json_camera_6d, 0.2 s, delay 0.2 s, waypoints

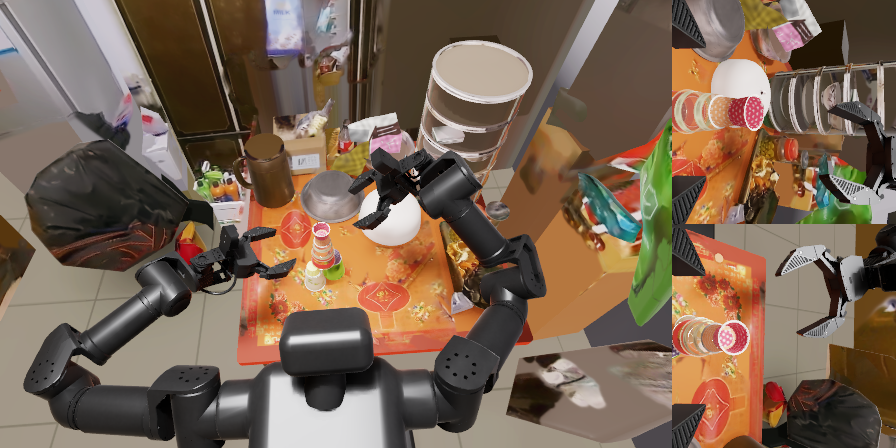R 35 -33 1070, -71 44 54, -9 -82 56, 108. L -127 59 1092, 78 -23 58, 55 68 -48, 108. Camera 1224, -2 -57 -82
{"right": {"position": [0.035, -0.033, 1.070], "rotation": [-0.696, -0.353, -0.626, -0.085, -0.825, 0.559], "gripper": 0.108}, "left": {"position": [-0.127, 0.059, 1.092], "rotation": [0.290, -0.694, -0.659, 0.553, 0.683, -0.477], "gripper": 0.108}}

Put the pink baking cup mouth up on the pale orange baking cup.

{"done": true}
